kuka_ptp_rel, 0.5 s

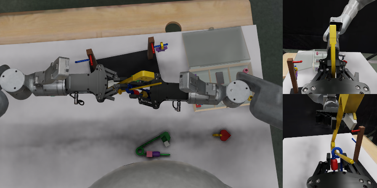R joints 42 46 -93 -85 53 -35 29, 337 8 171, 14 99 -5, 99 -14 -1, 26. L joints -63 50 109 -83 -77 -36 -55, 343 38 241, -7 -100 1, -99 7 7, 8. Camera 133 11 1190, 19 -2 -98, -8 -100 0

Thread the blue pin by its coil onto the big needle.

R: PTP_REL {A1 -0.58, A2 -2.52, A3 -0.18, A4 1.90, A5 -0.85, A6 -0.08, A7 -1.13}
R: GRIP(0.0)
L: GRIP(0.0)
